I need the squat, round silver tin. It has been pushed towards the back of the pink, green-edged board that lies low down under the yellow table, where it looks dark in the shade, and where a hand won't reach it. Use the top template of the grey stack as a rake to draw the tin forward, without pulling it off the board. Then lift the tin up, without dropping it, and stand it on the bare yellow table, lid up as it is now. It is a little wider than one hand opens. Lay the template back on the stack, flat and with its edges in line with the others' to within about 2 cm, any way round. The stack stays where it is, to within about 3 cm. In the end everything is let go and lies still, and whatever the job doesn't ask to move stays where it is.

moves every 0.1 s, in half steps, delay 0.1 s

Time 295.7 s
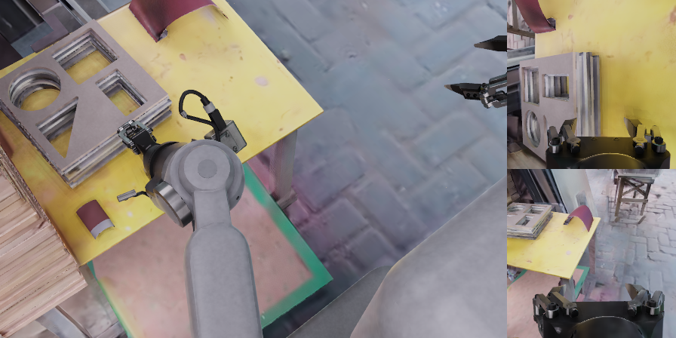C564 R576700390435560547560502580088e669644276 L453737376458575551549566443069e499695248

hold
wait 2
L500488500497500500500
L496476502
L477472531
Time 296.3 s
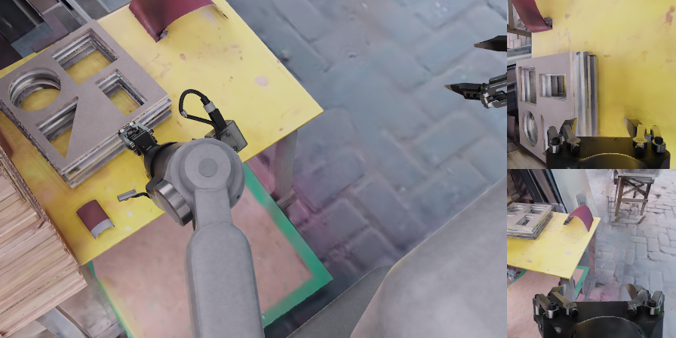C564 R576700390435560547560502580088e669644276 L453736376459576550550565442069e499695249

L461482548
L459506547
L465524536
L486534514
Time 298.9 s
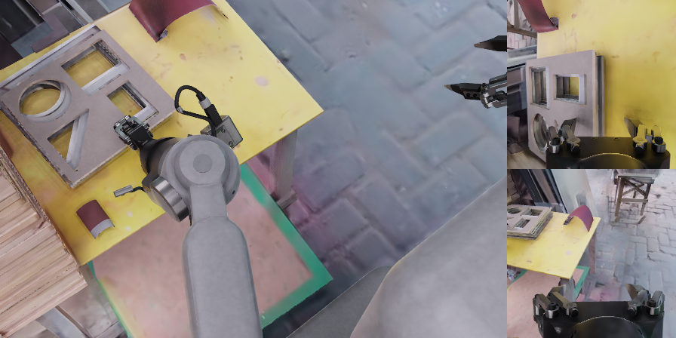C564 R576700390435560547560502580088e669644276 L451737378458575551549566444071e500695250

L510522488495500496500
L510522488495502496500
L510522488495502496500
L510522488495500496500
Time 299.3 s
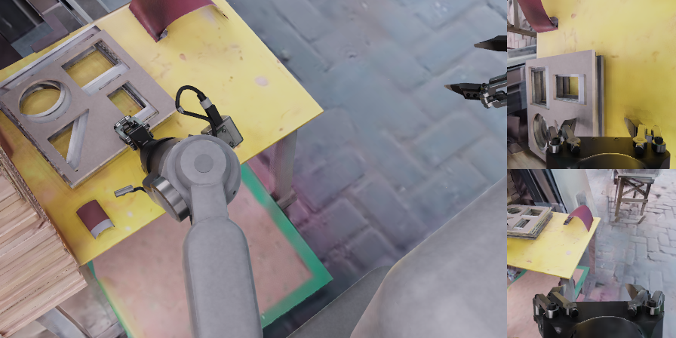C564 R576700390435560547560502580088e669644276 L451737378458575551549566444071e500695250

L510522488495500496500
L510522488495500496500
L506504492502500501500
L503484497508500509500
L499480502520500519485
L494476508534502528486
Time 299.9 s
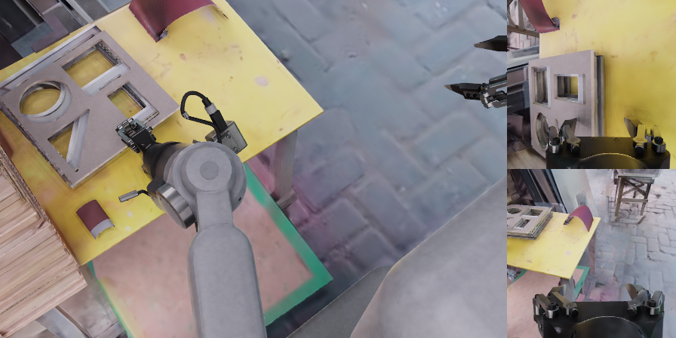C564 R576700390435560547560502580088e669644276 L451735378454570555546572447067e502695247

L499496502531500528475
L498506499528500526482
L503508500515500513489
L502514494
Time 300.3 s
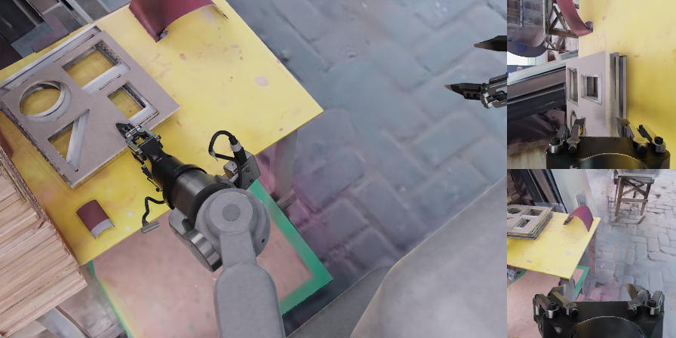C564 R576700390435560547560502580088e669644276 L450732380443546568530589465042e509695239

L499496502
L497494503
L497494503
L499494502
L497494500
L496494502
L496494502
L499496502
L499494502
L499494502
L499494502
L499496502
L497496503
L499496502
L499496502
L499496502
L499496502
L499496502
L499496502
hold
L494492508512500510478
L491486514525500520478
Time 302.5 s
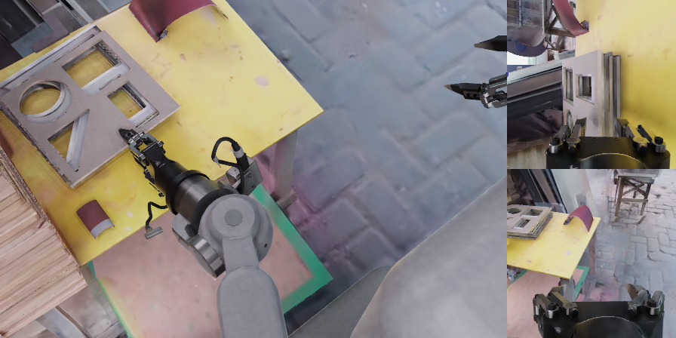C564 R576700390435560547560502580088e669644276 L449730381441539571526592471034e511695238

L499508502515500513467
L502516494505500507478
L498490499506500505490
L500482497506500505491e489498491
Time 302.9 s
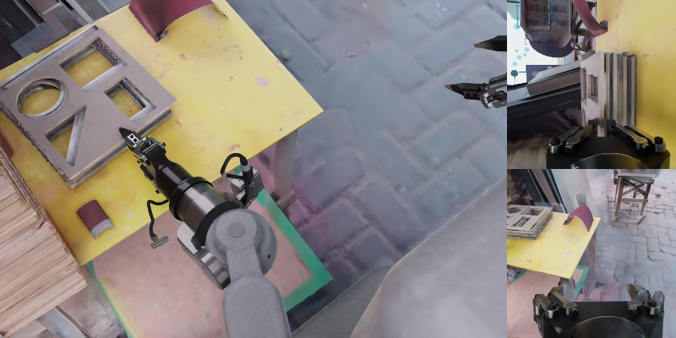C564 R576700390435560547560502580088e669644276 L449729382438528574518596479009e512695237

L503442497503500503492e482496485
L503410497499502502492
L528420466500508500493
L553456430498514499495
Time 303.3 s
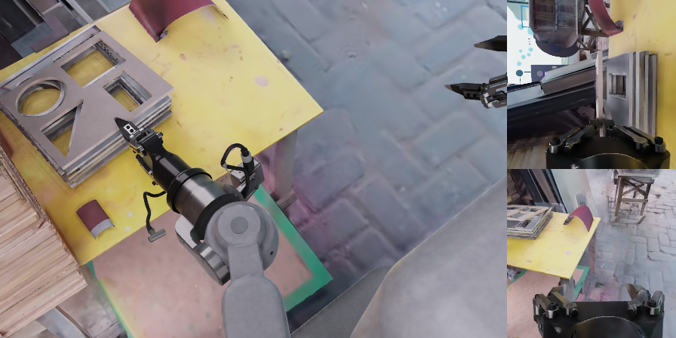C564 R576700390435560547560502580088e669644276 L450717380439527574517596480006e510694233

L571478405495518496495
L576472399495518496495e532454376
L577470398495518496495e542442377
L571472392495516496495
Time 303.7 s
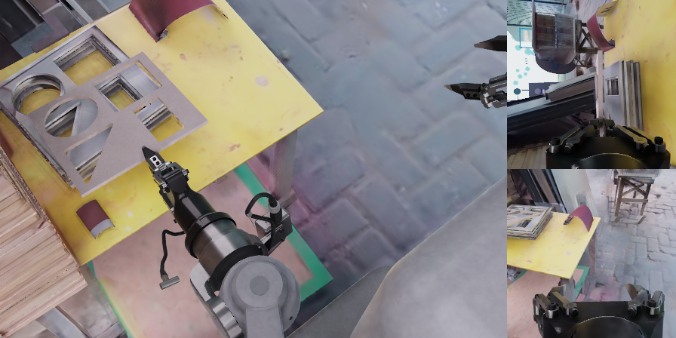C564 R576700390435560547560502580088e669644276 L464712362449530580517595475006e512686211

L566476391494516498495
L568482393493518496495e516400383
L565492390493518496495e514388389
L559500385494516498495
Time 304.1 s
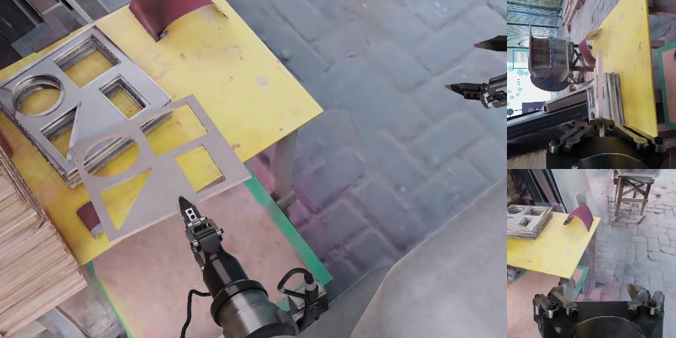C564 R576700390435560547560502580088e669644276 L478708340460535585515594469006e515668187

L560512383491518498495
L558518382490518497495
L552528393490516497495
L548542405490514497495
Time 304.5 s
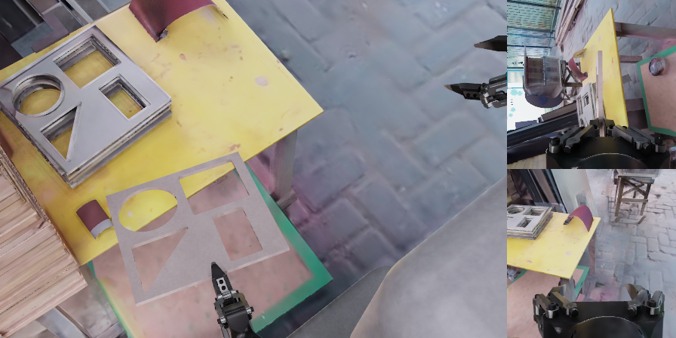C564 R576700390435560547560502580088e669644276 L489710318471539587513592463006e512644170

L536570428491510498495
L526592449491506498495
L515610479493504496495
L506616502494502498495
